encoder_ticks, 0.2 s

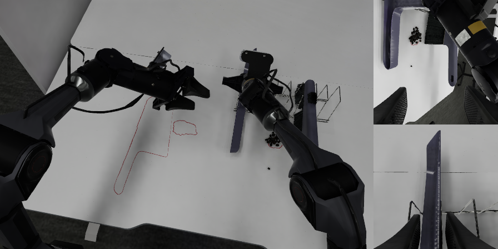R joints 25 135 -109 -43 33 59, 577 -88 122, 73 -1 -68, -2 -100 0, 24. L joints -13 109 -84 -66 60 10, 406 47 238, 16 -84 -52, 7 -51 86, 55. Camera 13 -5 822, 48 9 -87, 19 -98 0
2327,3589,811,1556,2427,2716,24,1904,3292,1095,1296,2735,2162,55

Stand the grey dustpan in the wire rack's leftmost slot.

2327,3585,809,1558,2432,2713,25,1904,3292,1095,1296,2735,2162,56
